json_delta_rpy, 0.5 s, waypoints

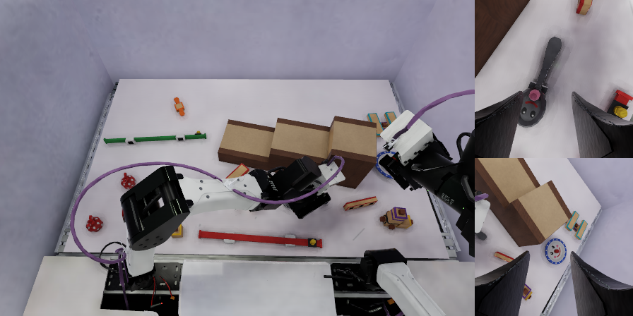R 194 -278 343, 85 27 -44, 50 -67 55, 45. L 200 -151 75, 27 -68 -69, -92 -38 1, 55. Camera -110 32 836, 51 2 -86, 1 -100 -2

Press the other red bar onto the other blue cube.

{"right": {"position": {"x": 1.0, "y": 0.1, "z": 6.0}, "rotation": {"roll": 0.5, "pitch": -1.5, "yaw": -0.3}, "grip": 0.56}, "left": {"position": {"x": -6.8, "y": -68.8, "z": -20.9}, "rotation": {"roll": -3.9, "pitch": -2.0, "yaw": -7.6}, "grip": 0.66}}
